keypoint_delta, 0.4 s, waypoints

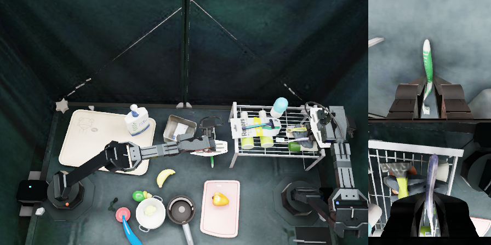R 481 1084 465, 1 100 0, 6 -1 -100, 10. L 134 1287 483, 20 96 20, -98 20 3, 9. Camera 1304, 1 90 44, 100 -1 0

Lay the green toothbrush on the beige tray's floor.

R484473499497501492496501505 L491466494505499501492502503
